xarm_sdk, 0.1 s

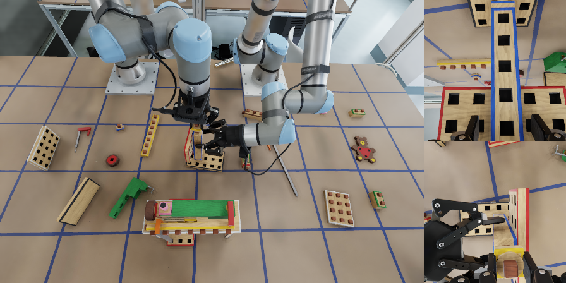R 495 3 264, 0 0 -100, -16 -99 0, 31. L 495 12 176, -16 -89 -43, 99 -17 -1, 59. Camera 869 24 809, -50 5 -87, 2 100 4
right.set_servo_cartesian([494.6, 2.7, 263.9, 179.9, -0.1, -9.0])
right.set_gripper_position(299)
left.set_servo_cartesian([495.0, 11.8, 175.6, -178.8, 64.7, 81.3])
left.set_gripper_position(572)

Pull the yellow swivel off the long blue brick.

right.set_gripper_position(0)
left.set_servo_cartesian([497.1, 22.4, 180.6, -178.8, 64.7, 81.2])
left.set_gripper_position(570)
